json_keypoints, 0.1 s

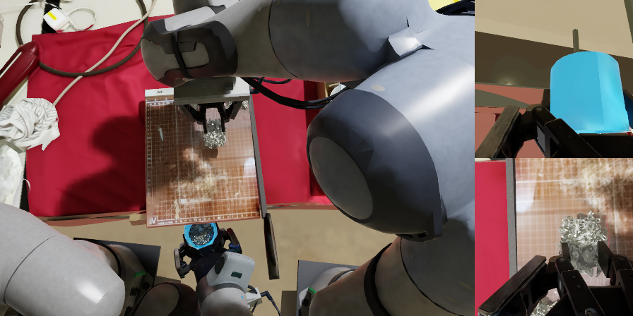R 334 59 100, -39 -8 -92, -18 98 -1, 35. L 117 70 -11, 67 33 -66, -45 89 0, 72. Camera -1 -26 907, 31 3 -95, 10 -100 0
{"right": {"points": [381.5, 68.9, 209.9, 339.1, 31.9, 100.4, 329.4, 85.5, 99.6]}, "left": {"points": [36.6, 29.6, 67.8, 96.7, 110.8, -11.6, 137.8, 28.8, -11.3]}}

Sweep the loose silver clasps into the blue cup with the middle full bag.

{"right": {"points": [401.3, 73.8, 187.7, 355.0, 54.2, 78.3, 351.3, 73.9, 78.1]}, "left": {"points": [36.5, 29.5, 67.5, 105.7, 92.7, -11.7, 128.8, 46.8, -11.6]}}
